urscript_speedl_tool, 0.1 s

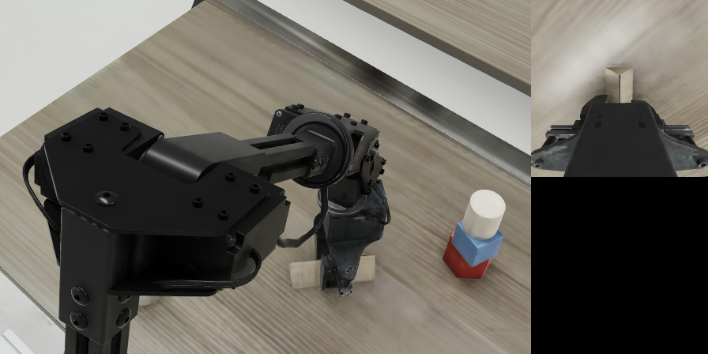R 60 579 389, 0 100 0, 12 0 -99, 22. Camera 595, 0 76 65, 100 0 0

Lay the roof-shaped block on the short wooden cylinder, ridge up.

speedl(in_tool([0.012, 0.004, -0.035, 0.03, 0.03, 0.01]), a=5)
rq_move(179)
